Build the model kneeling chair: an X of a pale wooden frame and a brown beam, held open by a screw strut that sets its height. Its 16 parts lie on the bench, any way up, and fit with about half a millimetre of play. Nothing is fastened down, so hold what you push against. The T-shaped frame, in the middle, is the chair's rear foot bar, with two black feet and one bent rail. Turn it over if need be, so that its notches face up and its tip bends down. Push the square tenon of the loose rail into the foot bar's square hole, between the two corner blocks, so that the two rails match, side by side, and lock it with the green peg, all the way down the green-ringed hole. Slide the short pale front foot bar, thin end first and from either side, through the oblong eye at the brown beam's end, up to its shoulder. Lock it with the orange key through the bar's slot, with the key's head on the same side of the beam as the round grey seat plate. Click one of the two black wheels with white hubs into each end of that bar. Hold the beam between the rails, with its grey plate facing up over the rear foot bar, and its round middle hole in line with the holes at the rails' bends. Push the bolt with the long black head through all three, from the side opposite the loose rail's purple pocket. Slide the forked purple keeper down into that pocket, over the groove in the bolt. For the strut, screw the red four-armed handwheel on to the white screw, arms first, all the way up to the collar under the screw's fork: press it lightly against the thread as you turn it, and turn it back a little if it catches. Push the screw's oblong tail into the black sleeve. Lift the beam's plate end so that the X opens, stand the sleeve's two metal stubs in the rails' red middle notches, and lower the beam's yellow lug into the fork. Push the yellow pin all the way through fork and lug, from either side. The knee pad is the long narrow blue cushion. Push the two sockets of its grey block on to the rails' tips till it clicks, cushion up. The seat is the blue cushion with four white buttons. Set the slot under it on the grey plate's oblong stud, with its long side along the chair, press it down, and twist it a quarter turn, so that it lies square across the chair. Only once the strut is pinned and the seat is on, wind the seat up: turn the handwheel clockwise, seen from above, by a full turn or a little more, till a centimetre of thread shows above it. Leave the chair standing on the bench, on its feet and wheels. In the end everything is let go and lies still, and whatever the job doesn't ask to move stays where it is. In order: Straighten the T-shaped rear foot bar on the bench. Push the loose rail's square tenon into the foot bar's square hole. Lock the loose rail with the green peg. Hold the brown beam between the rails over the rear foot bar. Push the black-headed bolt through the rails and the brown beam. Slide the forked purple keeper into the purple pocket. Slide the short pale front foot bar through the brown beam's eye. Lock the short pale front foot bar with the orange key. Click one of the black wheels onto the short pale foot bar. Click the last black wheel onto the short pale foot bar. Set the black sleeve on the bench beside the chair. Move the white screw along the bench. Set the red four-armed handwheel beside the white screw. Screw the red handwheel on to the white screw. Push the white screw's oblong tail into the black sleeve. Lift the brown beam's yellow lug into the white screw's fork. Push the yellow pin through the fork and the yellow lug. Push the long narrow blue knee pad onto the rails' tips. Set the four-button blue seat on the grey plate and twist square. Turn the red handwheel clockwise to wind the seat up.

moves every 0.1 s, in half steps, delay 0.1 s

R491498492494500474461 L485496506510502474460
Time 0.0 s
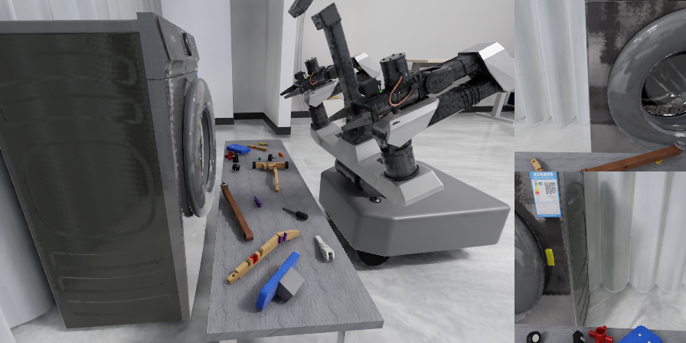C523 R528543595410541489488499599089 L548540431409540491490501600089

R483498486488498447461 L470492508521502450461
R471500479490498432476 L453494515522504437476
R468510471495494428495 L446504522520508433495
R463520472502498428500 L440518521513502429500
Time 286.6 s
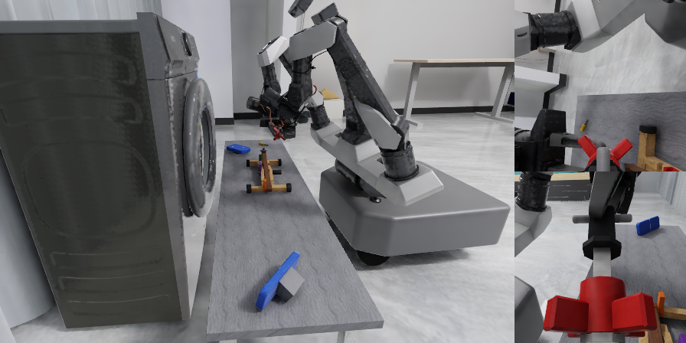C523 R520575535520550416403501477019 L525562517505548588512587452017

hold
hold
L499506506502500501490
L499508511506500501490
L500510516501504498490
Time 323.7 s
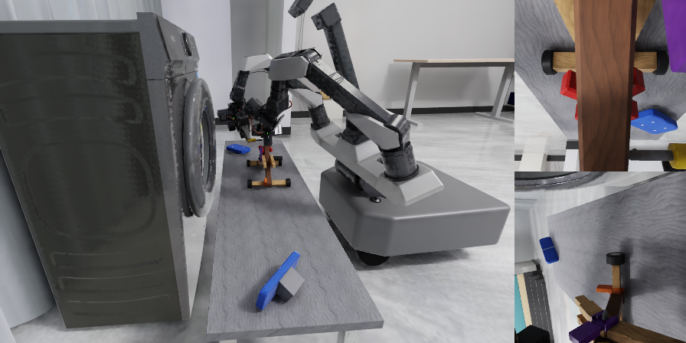C523 R491581539528550418501586552012 L507576542497554584400501496019

R509500500
R512500500
R509500500
R505498498
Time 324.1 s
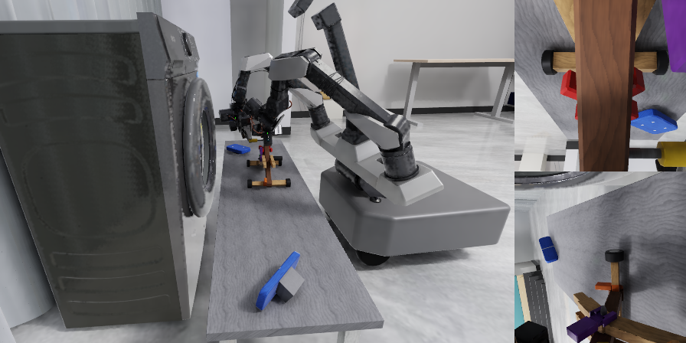C523 R492581540527550418501585552012 L507576542497554584400501496019

hold
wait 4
R508498498
R514498499497498501490
R519498499
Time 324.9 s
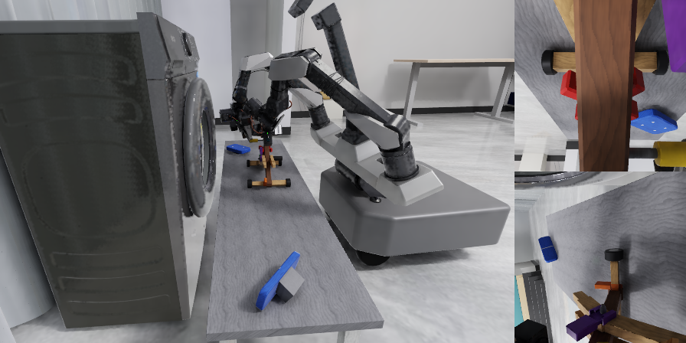C523 R493581540527550418500586552012 L507576542497554584400501496019

R522498498
R513498498
R513498498
R514498499498498499490
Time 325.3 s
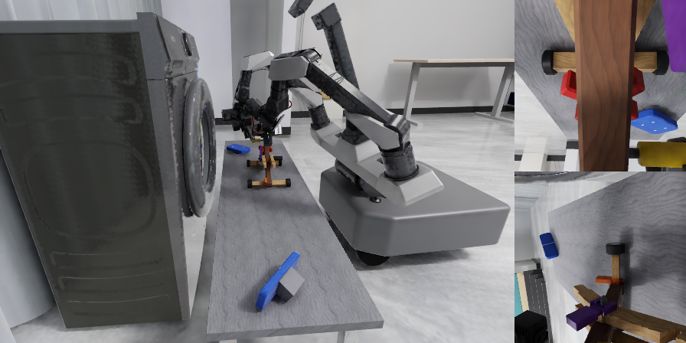C523 R495581540527550417499586551012 L507576542497554584400501496019

R514500499
R514498499
R516498500
R512498500
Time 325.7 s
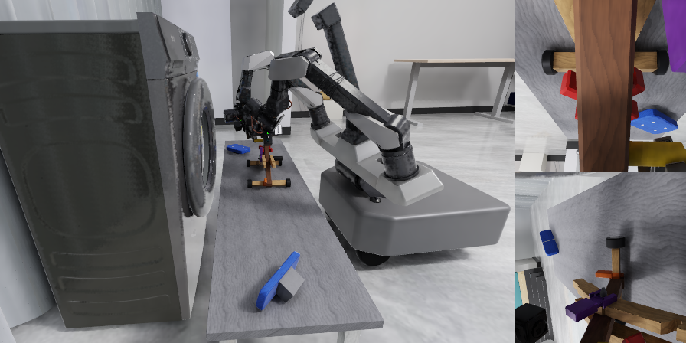C523 R498581540528549417499586551012 L507576542497554584400501496019

R507498499
R505500498
R505500498
R505500498
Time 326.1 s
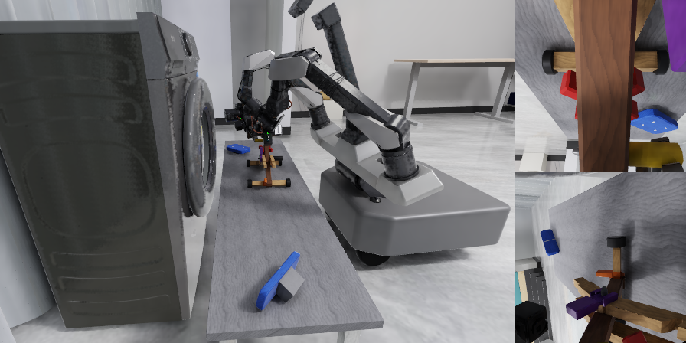C523 R498581540528549417499586551012 L507576542497554584400501496019

R505500498
R505500498
R505500498
R505500498
R504500500
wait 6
R501498498498500499519
R501500498498500499519
R497502501500500500514
R485504506
R488504505
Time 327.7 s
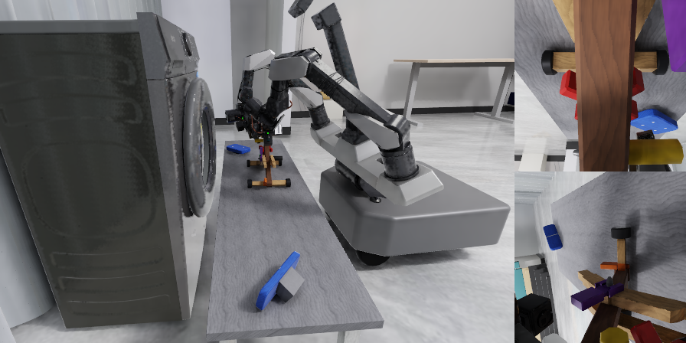C523 R501580539530547417501587549029 L507576542497554584400501496019

R491502504
R492502502
R493502501
hold
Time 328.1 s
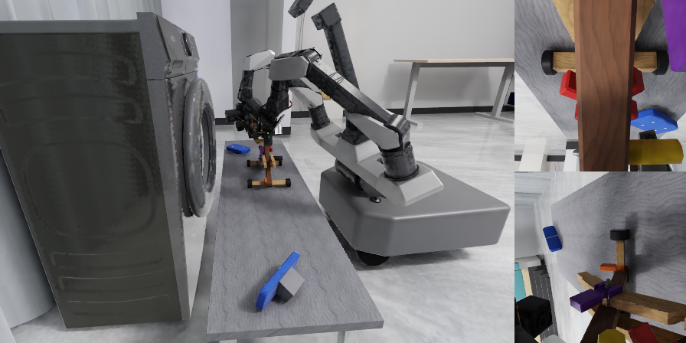C523 R500580539529547417501587550030 L507576542497554584400501496019

hold
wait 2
L500500500500500500520
L500500500500500500520
L500500500500500500515
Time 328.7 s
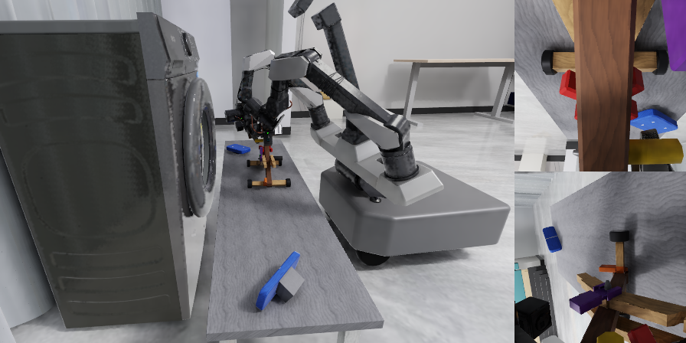C523 R499580539528548417500587550030 L507576542497554584400501496036

hold
hold
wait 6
R495490518 L500484472
R487480534 L501470445
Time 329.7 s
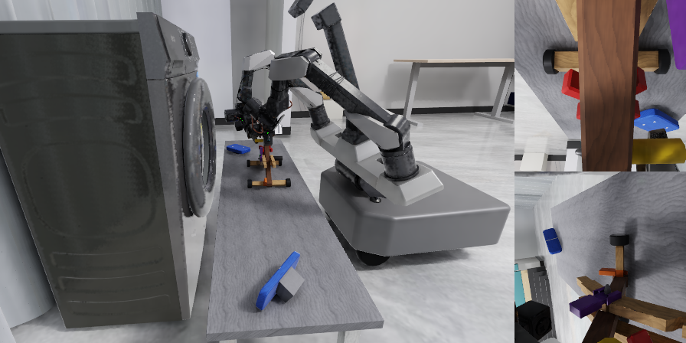C523 R499580540530548417499587550030 L508575541498554584400501496037

R478476543501502503500 L495470415499500502533
R471474543502504505500 L499478401498500503533
R480482528 L485508388489504515519
R488492509 L469528384482510527500
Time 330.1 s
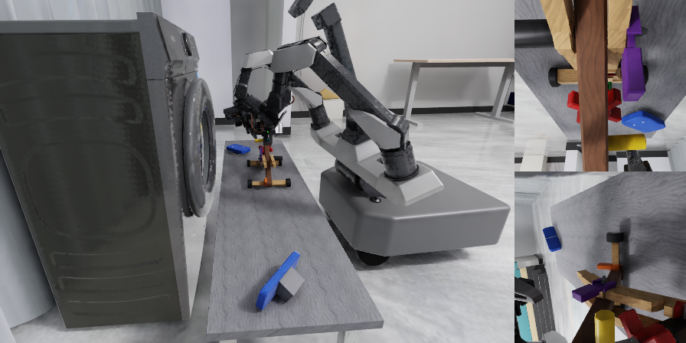C523 R497577547529549418500586551030 L505571526495555584400495497069

R496496500 L449544386476512535500
R496498500 L444552392474514538500
R496498500 L446550393472516537500
R496498500 L447550390470518536500
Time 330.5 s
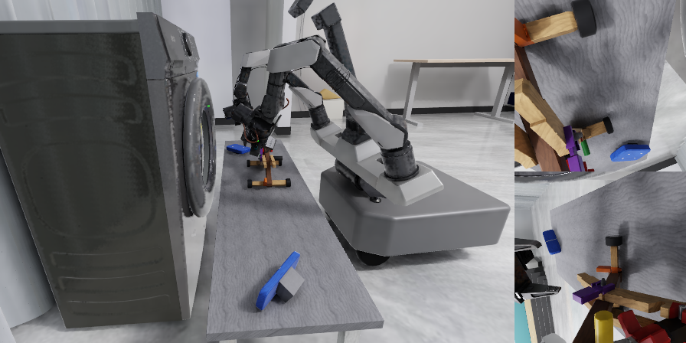C523 R496576548528549417500586551030 L495579503486565574406467512070

R496498500 L456548388468522532500
L460546383467522530500
L469540381466524527500
L475538378467526525500
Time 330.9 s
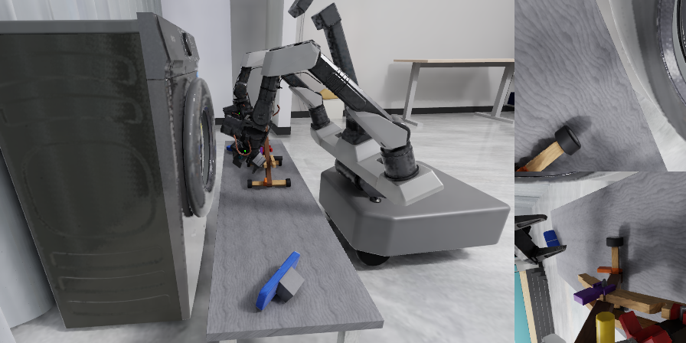C523 R496576548528549417500586551030 L485589478478578559426448541070

L483534376467528522500
L487532373466528520500
L496528374468530516500
L501524372468532512500
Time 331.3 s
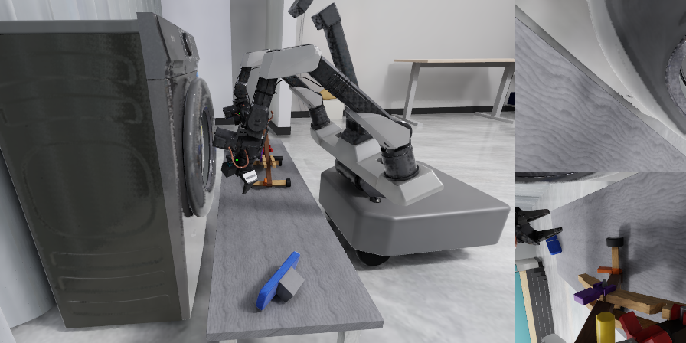C523 R496576548528549417500586551030 L481595452474586544450450570070

L511522371467532509500
L516518371470534508500
L525514374470536504500
L529510372471534502500
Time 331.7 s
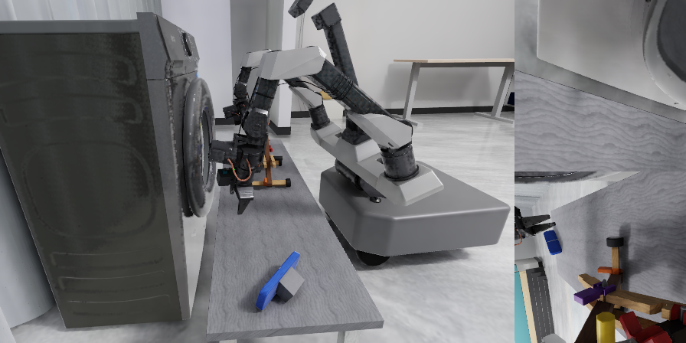C523 R496576548528549417500586551030 L483598426477593528477467591070

L538504377474536501500
L542502377473538499500
L552500380476538493500
L554496384479538493500
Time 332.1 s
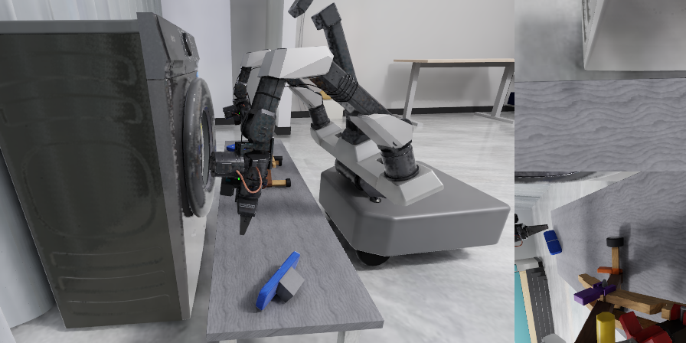C523 R496576548528549417500586551030 L490598401483597514508487599070

L564492387480538491500
L569490390481538489500
L575486396485538487500
L580482398487540486500
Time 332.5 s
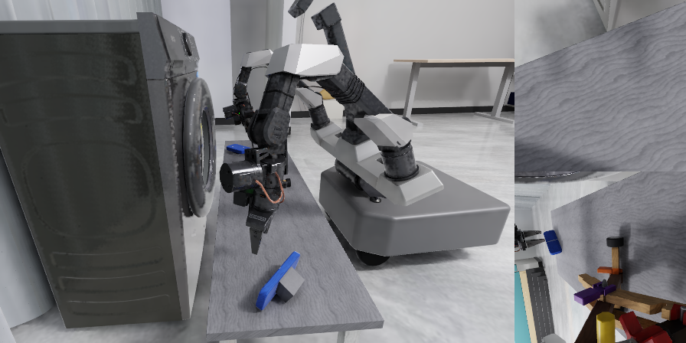C523 R496576548528549417500586551030 L503596378492600503539500592070

L572496417491534488500
L563514434494526490500
L536518472499512493500
L515510494
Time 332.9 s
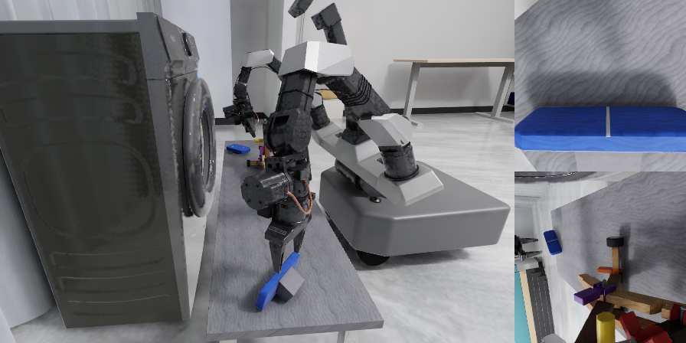C523 R496576548528549417500586551030 L515597364499600498557503582070

L502502505
L499500506
L501502507
L501502507
L502502505
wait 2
L502526505
L502548505503500499500
L505556507
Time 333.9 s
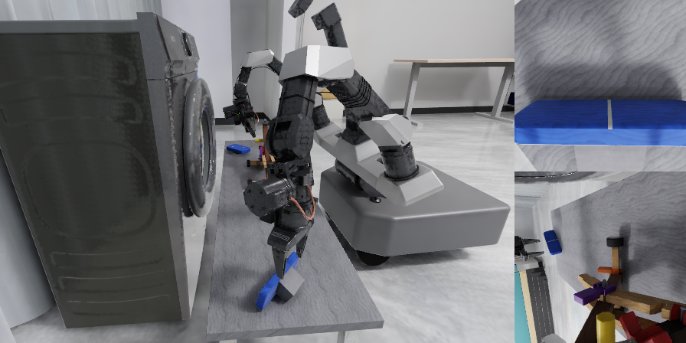C523 R496576548528549417500586551030 L514600365498600498557503582070

L506550506
L502538504
L503530502
L503524502
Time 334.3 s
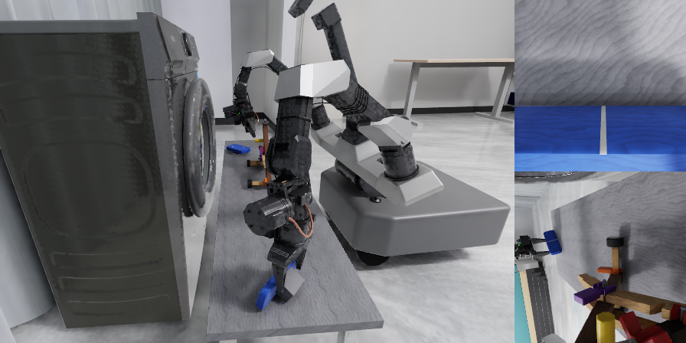C523 R496576548528549417500586551030 L515608365499600499557501582070

L504518500501498498500
L503518499
L501518498
L499518497
